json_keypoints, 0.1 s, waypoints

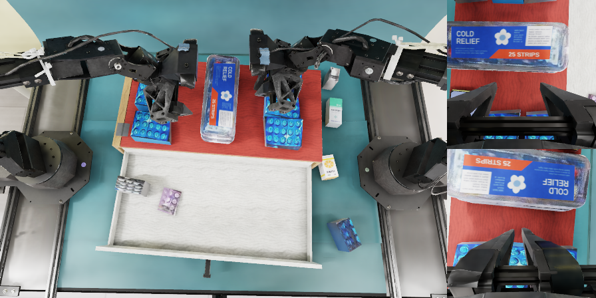R 158 -76 192, 3 50 -87, 100 2 5, 6. L 128 85 202, 2 -53 -85, -100 1 -4, 60. Camera -163 5 806, 28 0 -96, 2 -100 1
{"right": {"points": [154.7, -135.8, 296.1, 145.1, -76.1, 191.5, 171.3, -75.5, 192.8]}, "left": {"points": [125.2, 147.6, 304.6, 87.9, 85.0, 201.1, 168.3, 84.1, 203.9]}}

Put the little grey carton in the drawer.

{"right": {"points": [171.3, -156.8, 295.4, 156.3, -100.9, 189.3, 184.1, -98.6, 190.3]}, "left": {"points": [92.6, 152.1, 310.3, 50.3, 92.9, 207.1, 129.2, 87.8, 208.0]}}
